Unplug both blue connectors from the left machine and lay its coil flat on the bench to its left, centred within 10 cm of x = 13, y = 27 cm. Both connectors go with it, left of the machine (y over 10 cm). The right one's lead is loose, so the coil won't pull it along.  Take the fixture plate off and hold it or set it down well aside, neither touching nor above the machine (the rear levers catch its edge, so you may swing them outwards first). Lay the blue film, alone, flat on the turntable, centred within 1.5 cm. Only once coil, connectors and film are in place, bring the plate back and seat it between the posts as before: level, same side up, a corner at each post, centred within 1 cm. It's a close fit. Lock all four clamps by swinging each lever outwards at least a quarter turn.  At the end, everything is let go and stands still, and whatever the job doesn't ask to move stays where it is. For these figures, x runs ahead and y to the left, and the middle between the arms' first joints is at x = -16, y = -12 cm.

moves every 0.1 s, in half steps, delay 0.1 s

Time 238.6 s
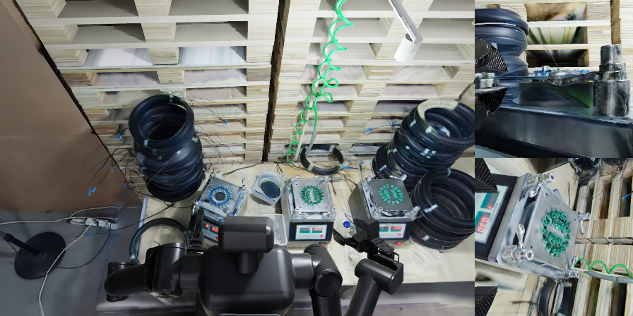C555 R610799369468558575593501538105e579776256 L453815392508502600499600498018e389771302

L502496504
L502496504
L502496504
L500496504
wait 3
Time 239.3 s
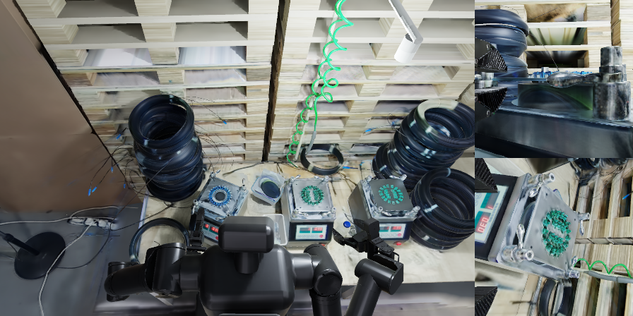C555 R610799369468558575593501538105e579776256 L453814392508501600500600499018e390771302

hold
R493498508500498498483
R485496517500496496483
R479494523500496494486
R477494523500496494493e528484496
R477492523500494496500e534482494
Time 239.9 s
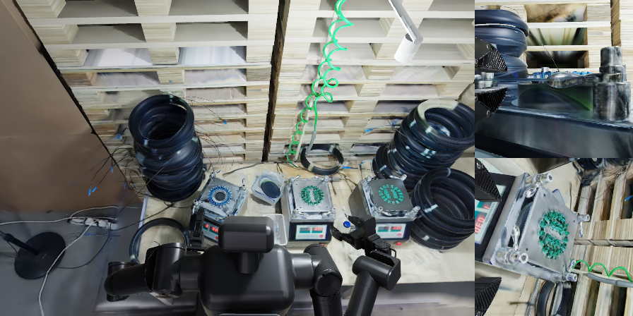C555 R607798373469559575592498540088e582776257 L453814392508501600500600499018e390771302

R479498517498494494500
R479496521500496494500
R483496515
R483494517500496496483e524490503
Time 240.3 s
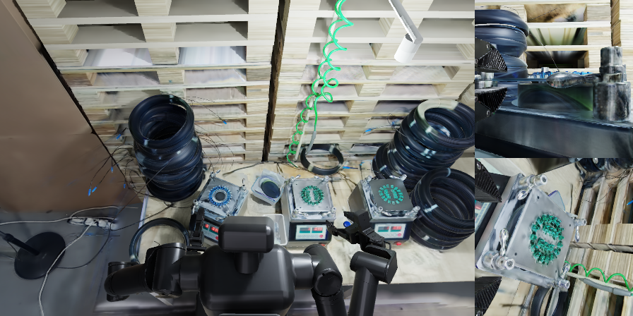C555 R603798377469560573590496542088e587774257 L453814392508501600500600499018e390771302

R483494521500494494483e530488504
R479496519498494494487
R479496519498496496495
R477492523500494496500
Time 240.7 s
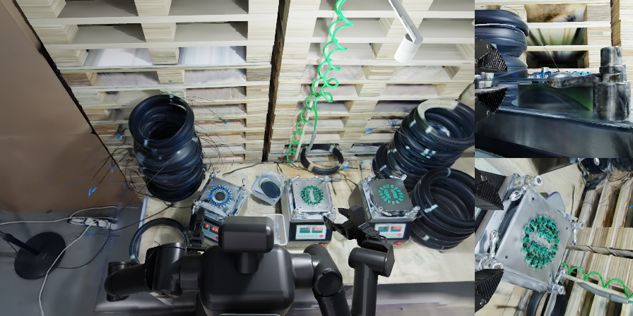C555 R600797381469562572589493545072e591773259 L453814392508501600500600499018e390771302

R477492523502494494500
R477494523502496494500
R483496517
R483494517500496496484e521494513
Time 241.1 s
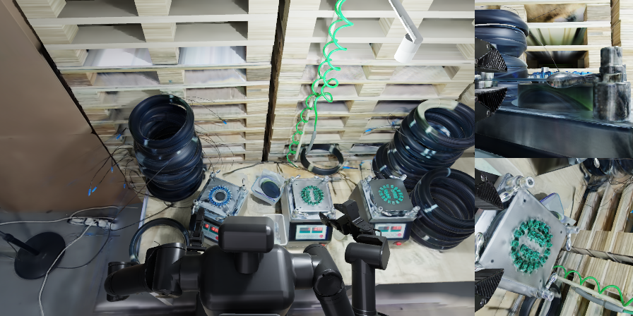C555 R596796385469563571588490547072e595773263 L453814392508501600500600499018e390771302

R481496519500494494484e527494516
R475494520500492494488
R477496519500494494500
R477494521500496494500
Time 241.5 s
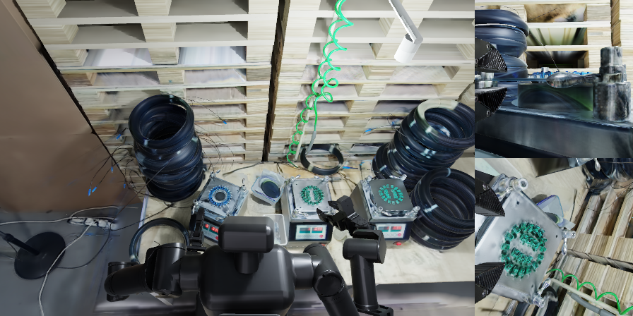C555 R592795388469565569585487551056e599772266 L453814392508501600500600499018e390771302

R475496522500496494500
R475494522500494494500
R481496515500496496500
R481498513502496496486
